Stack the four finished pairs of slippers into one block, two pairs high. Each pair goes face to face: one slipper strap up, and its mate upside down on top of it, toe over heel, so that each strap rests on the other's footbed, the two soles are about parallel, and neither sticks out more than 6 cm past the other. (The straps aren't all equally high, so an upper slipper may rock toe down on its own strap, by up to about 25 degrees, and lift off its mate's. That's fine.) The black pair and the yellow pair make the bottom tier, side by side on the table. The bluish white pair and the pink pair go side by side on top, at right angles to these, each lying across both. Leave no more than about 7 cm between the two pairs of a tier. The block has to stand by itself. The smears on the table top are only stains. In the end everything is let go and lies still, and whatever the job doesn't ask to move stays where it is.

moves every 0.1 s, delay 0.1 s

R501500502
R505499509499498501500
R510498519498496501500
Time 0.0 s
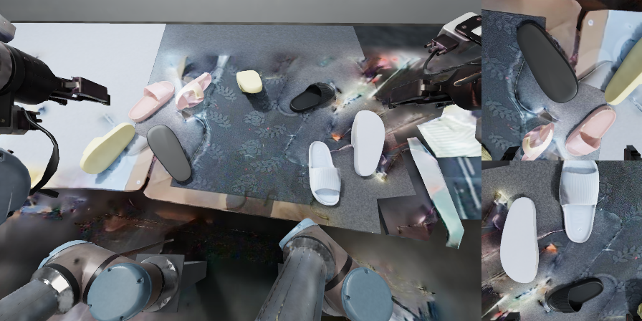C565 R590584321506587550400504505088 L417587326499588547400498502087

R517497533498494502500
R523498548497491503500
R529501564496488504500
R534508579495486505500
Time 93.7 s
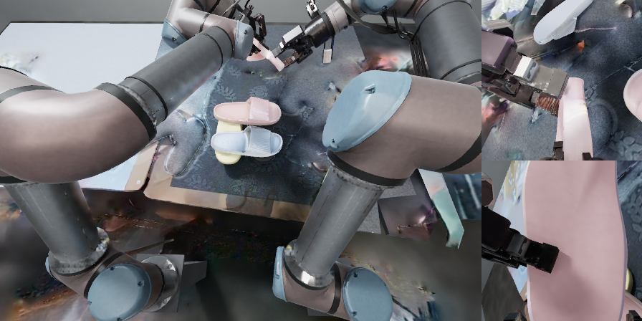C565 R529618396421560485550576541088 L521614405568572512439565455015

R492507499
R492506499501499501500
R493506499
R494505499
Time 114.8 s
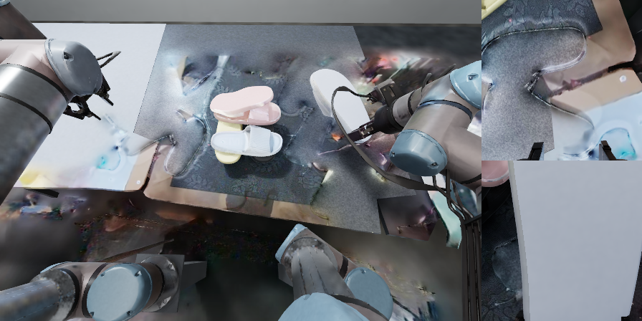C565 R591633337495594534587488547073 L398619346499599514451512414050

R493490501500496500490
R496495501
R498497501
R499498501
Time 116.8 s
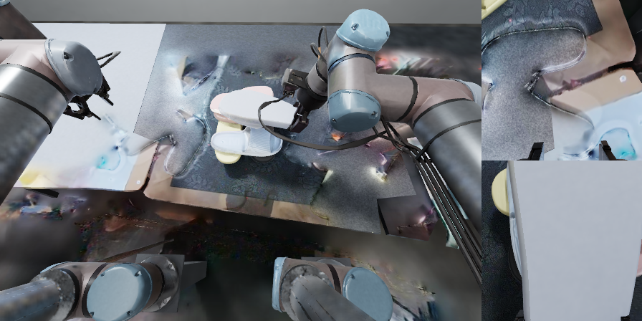C565 R538631346485598515521488597073 L398619346499599514451512414050

R461502496499484498490
R480501497499492499490
R490501499499496500490
R495500499
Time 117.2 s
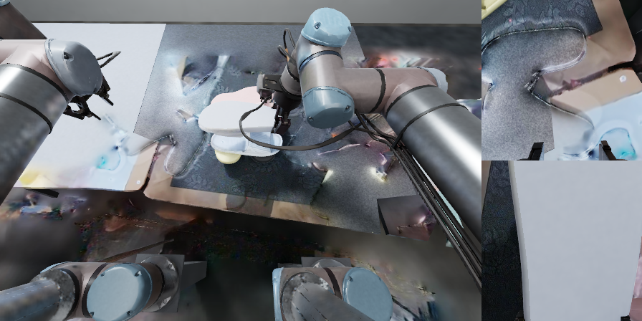C565 R526632345485598511504489599073 L398619346499599514451512414050

R498500500
hold
hold
hold
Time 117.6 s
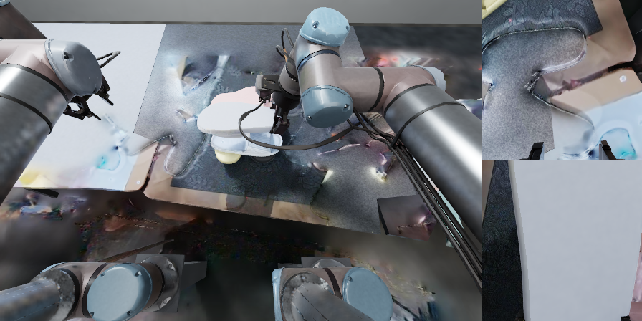C565 R525632345485598510503490599073 L398619346499599514451512414050

R499506500
R499512500501500500490
R499518500
R499523500502500500490
R499525500
R499524499502499499490
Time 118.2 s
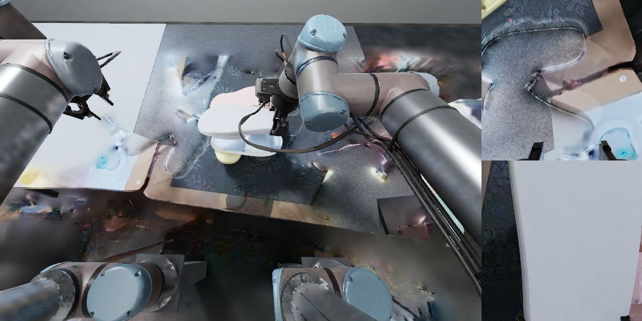C565 R525636345485598512502489599073 L398619346499599514451512414050

R500524499
R500524499502499499490
R500525499
R500526499
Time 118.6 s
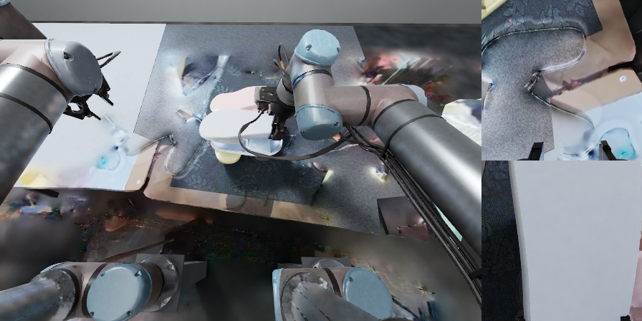C565 R525641345485598513502487599073 L398619346499599514451512414050

R500526499502500500490
R500524499
R500523499
R500521499
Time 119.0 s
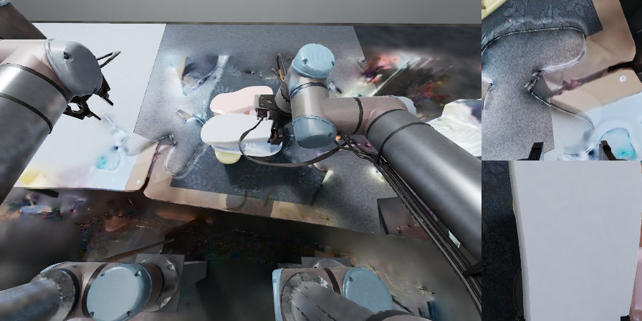C565 R525647345486598514502486599073 L398619346499599514451512414050

R500516499
R499511500
R499507500500500500515
R500505500500500500515
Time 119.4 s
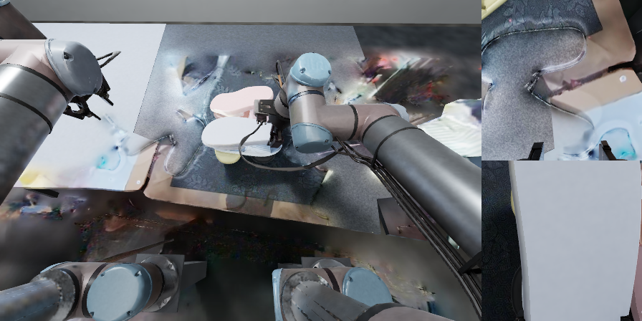C565 R525651345486598515502485599073 L398619346499599514451512414050

R500504499500500500515
R500503499500500500515
R504496498500500500514
R508488497
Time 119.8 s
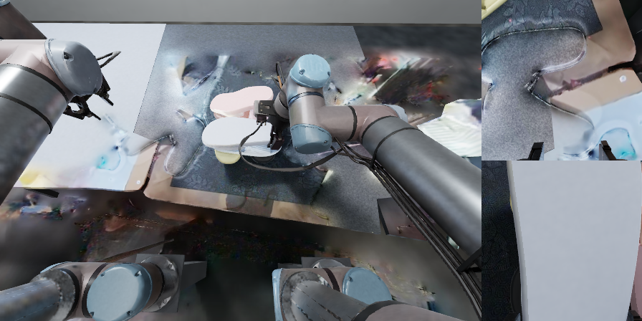C565 R525651345485598515502485599088 L398619346499599514451512414050

R511467494
R512448491
R518431487
R523420483
